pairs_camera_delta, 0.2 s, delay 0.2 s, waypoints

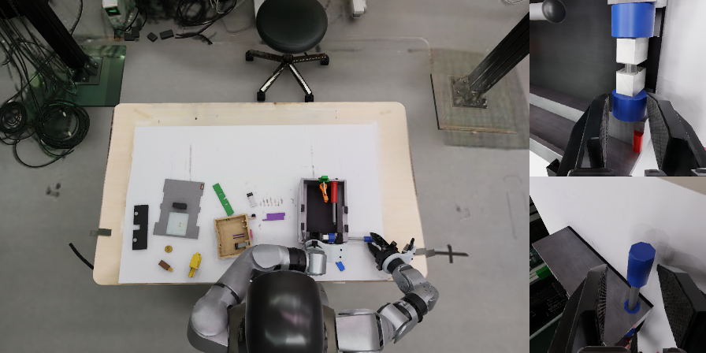R 314 186 1083, -35 -48 80, -3 86 51, 34. L 150 183 1083, 14 -19 97, -3 98 20, 25. Camera 1115, 1 -31 -95

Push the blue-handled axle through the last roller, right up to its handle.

R: position x=+6 y=+6 z=+2 rotation rx=+0.9 ry=+1.7 rz=+0.1 grip=-1 | L: position x=+0 y=-1 z=+0 rotation rx=-0.2 ry=+0.2 rz=+0.1 grip=-24
